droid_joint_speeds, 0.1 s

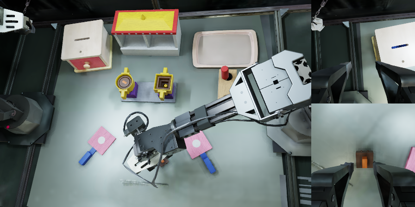R joints 16 24 4 -1 61 71, -133 -47 38, 0 0 -100, 60 -80 0, 30. L joints 61 -37 35 11 68 -26, 235 385 231, 43 -4 -90, -9 -100 0, 44. Camera -241 -192 854, 33 20 -92, 7 -98 -18

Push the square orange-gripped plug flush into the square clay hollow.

[0.01, 0.05, 0.00, 0.00, -0.05, 0.01, 0.52, 0.00, 0.00, 0.00, 0.00, 0.00, 0.00, 0.31]
